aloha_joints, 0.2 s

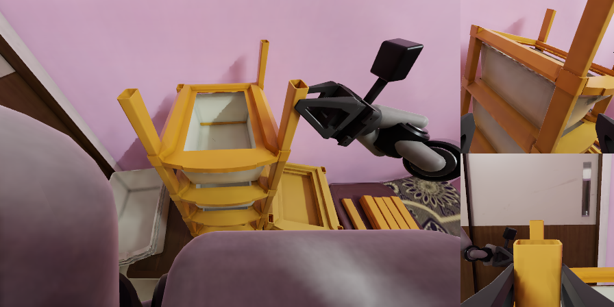R joints -85 85 -107 -129 89 -44 -66, 301 -49 593, -2 95 32, 100 3 -2, 32. L joints -71 124 -118 -114 101 -46 -82, 239 333 475, 73 -67 14, -67 -68 29, 89. Torso joints 418. Base. Camera 64 59 721, 69 1 -72, 0 -100 -1
[-1.232, 2.156, -2.068, -1.983, 1.765, -0.807, -1.435, 0.99, -1.488, 1.491, -1.865, -2.258, 1.546, -0.761, -1.144, 0.36, 0.418, 0.000, 0.000, 0.000]

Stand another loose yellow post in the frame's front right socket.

[-1.232, 2.156, -2.068, -1.983, 1.765, -0.807, -1.435, 1.00, -1.459, 1.480, -1.875, -2.246, 1.534, -0.813, -1.154, 0.24, 0.418, 0.000, 0.000, 0.000]
